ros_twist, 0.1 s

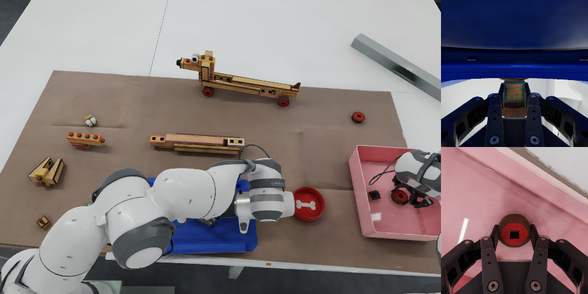R 405 -648 23, 0 0 -100, -88 -47 1, 51. L 305 105 42, -2 97 -25, -100 -2 0, 31. Camera 0 -1 975, 51 1 -86, 6 -100 2

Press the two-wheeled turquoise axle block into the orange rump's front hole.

right_twist: {linear: {x: 0.001, y: 0.000, z: 0.030}, angular: {x: 0.00, y: 0.00, z: 0.00}}
right_gripper: {position: 0.012}
left_twist: {linear: {x: 0.002, y: 0.001, z: 0.036}, angular: {x: 0.03, y: 0.02, z: 0.04}}
left_gripper: {position: 0.000}
